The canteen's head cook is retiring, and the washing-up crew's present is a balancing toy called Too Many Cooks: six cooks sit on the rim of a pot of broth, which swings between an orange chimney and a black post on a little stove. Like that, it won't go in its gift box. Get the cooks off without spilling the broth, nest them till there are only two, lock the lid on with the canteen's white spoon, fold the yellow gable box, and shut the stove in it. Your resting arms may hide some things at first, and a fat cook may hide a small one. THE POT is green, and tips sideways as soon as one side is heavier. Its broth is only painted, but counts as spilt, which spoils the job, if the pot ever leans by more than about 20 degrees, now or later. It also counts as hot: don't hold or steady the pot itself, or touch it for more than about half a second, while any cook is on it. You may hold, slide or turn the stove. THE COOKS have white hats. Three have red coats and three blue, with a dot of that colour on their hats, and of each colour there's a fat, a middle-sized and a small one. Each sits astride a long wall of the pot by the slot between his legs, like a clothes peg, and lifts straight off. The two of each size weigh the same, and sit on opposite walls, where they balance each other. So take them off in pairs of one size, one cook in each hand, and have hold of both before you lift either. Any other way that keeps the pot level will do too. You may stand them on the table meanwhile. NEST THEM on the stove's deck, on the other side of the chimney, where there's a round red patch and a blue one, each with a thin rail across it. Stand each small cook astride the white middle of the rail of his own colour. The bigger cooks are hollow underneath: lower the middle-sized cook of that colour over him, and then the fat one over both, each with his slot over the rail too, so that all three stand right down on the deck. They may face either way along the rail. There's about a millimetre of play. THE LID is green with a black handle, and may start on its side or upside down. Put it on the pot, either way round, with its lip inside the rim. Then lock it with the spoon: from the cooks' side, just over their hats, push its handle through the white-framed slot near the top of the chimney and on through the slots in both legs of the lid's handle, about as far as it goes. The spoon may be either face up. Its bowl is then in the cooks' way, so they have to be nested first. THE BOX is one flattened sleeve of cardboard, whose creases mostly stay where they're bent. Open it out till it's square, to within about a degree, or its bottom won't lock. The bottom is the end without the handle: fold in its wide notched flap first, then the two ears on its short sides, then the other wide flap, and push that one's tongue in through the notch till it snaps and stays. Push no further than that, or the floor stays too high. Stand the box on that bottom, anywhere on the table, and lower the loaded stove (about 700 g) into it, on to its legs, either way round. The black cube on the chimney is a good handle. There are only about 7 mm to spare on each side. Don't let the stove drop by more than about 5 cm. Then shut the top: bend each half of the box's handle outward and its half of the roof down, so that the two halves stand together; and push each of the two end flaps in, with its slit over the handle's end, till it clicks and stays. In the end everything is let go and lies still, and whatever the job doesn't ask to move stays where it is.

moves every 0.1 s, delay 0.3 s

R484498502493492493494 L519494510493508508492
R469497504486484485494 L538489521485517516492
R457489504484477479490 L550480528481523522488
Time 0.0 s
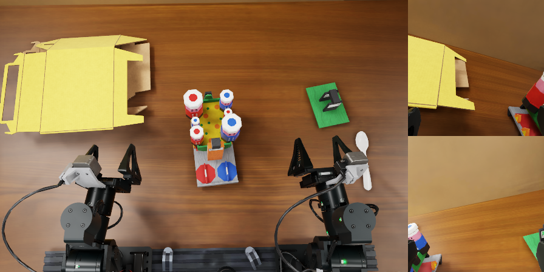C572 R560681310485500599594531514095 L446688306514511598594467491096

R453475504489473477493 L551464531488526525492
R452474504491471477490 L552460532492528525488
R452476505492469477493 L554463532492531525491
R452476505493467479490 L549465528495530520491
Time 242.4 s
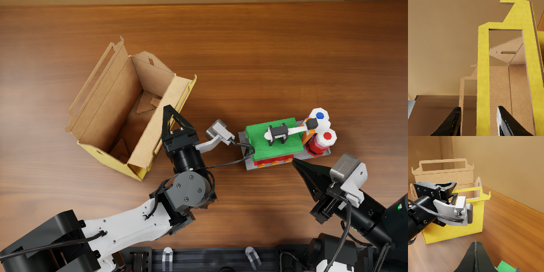C572 R536646289428515568569500573000 L479666319464499593500600502031

L506513473497510506500
L511513474497512507500
L518512476498514507500
L535511483497520505500
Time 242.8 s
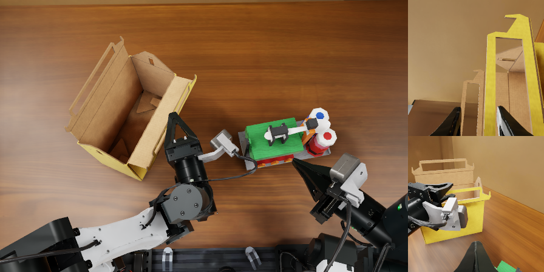C572 R536646289428515568569500573000 L483665312475498597505600504031

L550510489496526504500
L555508498493530493500
L556502505490533483500
L553504509484532477506
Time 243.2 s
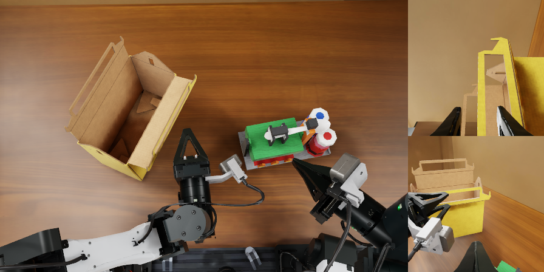C572 R536646289428515568569500573000 L492668306494501600495600499031

L551507512479531475506
L550509512473529475506
L550510510468527475500
L549511508465524476500
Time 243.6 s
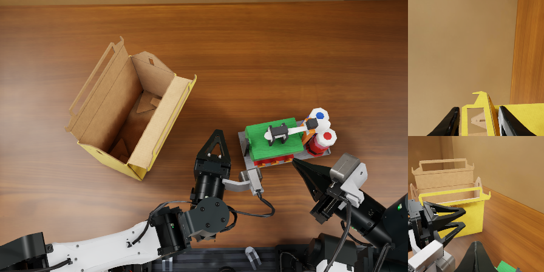C572 R536646289428515568569500573000 L508671308525515596504599484036

L547515507463521479500
L545519506460518481500
L543519505459516482500
L540517504458513483506
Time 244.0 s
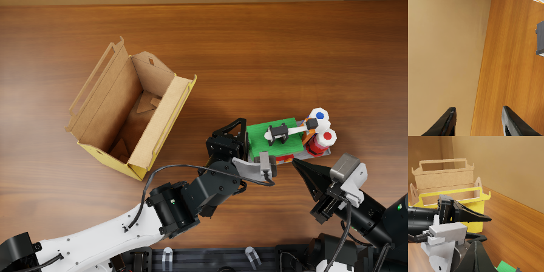C572 R536646289428515568569500573000 L521672312550536579518585450039

L537517503457511484506
L535516503457509485505
L533516503456507486500
L533519503461506489500
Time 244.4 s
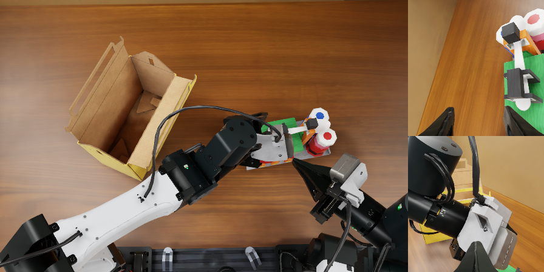C572 R536646289428515568569500573000 L533675315565554553521554419045

L533521503466505491500
L530525502476504494500
L526528503484502497500
L517526504491501499500
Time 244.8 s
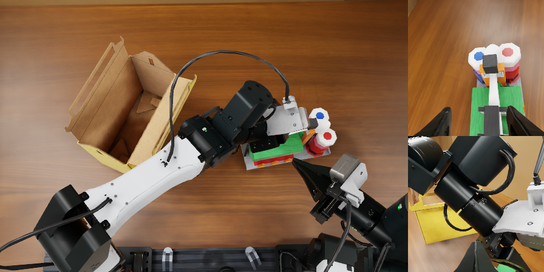C572 R536646289428515568569500573000 L542678317574560530522520405047

L512521505494500501500
L506516503496500501500
L504512502
L502513501498501502500
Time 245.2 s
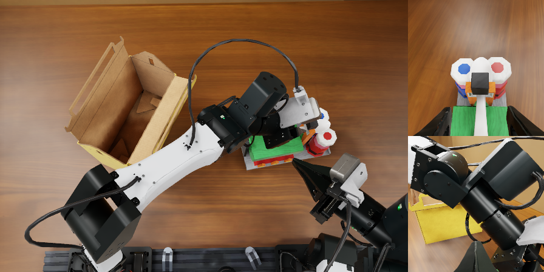C572 R536646289428515568569500573000 L550683319577560520522504402047

L501514500498501502500
L501514500498502502500
L501514500498502503500
L501513500498501503500
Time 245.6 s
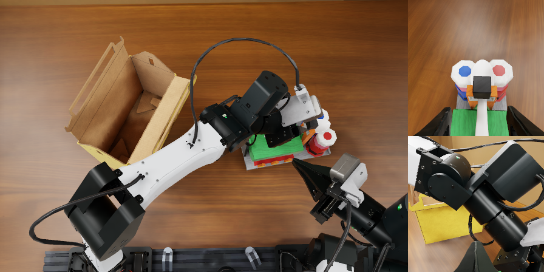C572 R536646289428515568569500573000 L551683319578560520523503403047

L500508501
L499502501
hold
hold
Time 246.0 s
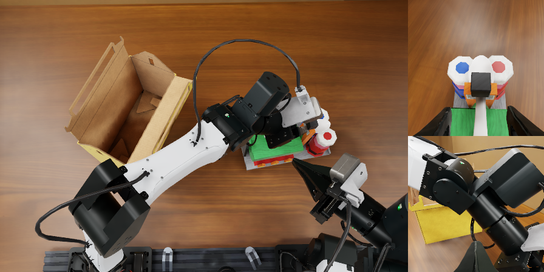C572 R536646289428515568569500573000 L551686319577562518522501402047

L506504501500501500500
L511507502
L512509501
L513509499499502500500
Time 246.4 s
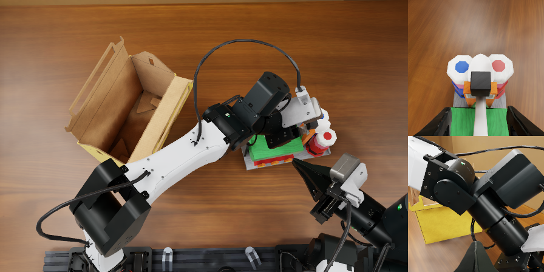C572 R536646289428515568569500573000 L552686319577562518521502402047

L513506499
L512504499
L510504498
L510504498500501499492
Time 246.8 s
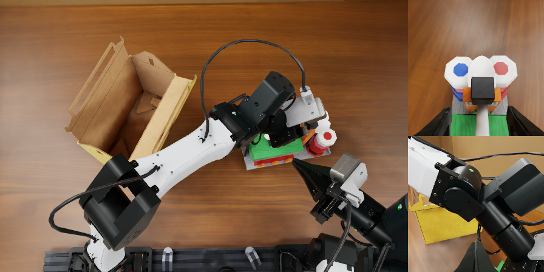C572 R536646289428515568569500573000 L555690320576563516520501402047

L510504499500500498492
L510505500
L507504499
L504503498
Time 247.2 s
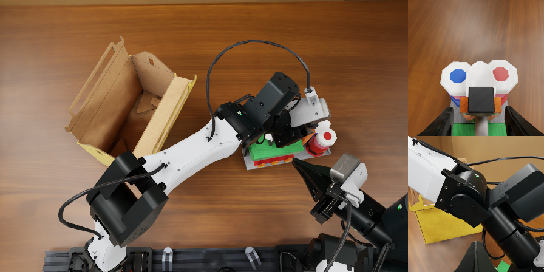C572 R536646289428515568569500573000 L558691321577562516519502402039

L503500498
L503499498
L503499498
L503499498
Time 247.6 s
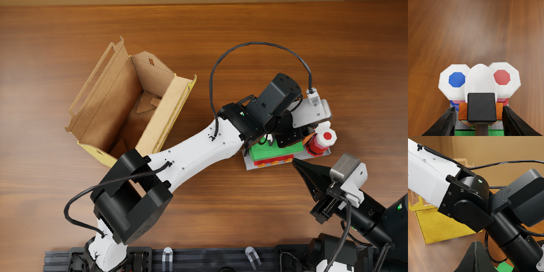C572 R536646289428515568569500573000 L558692321577562516519501402039

L502500499
hold
hold
hold
hold
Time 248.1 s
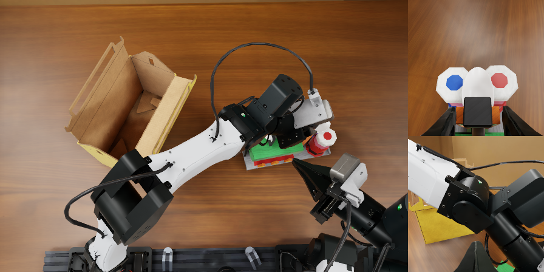C572 R536646289428515568569500573000 L559692320578561515519501402039

L500501500500500501461
L500501500500500501461
L500501500500500501482
L500501500500500501481
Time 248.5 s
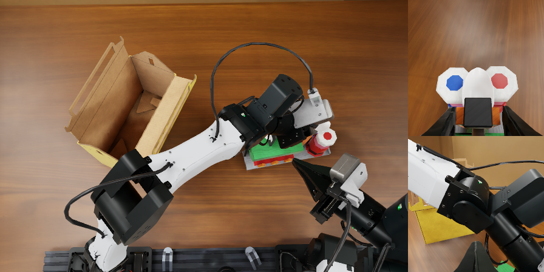C572 R536646289428515568569500573000 L559692320578561516519501402020

L500501500500501501481
hold
hold
hold
hold
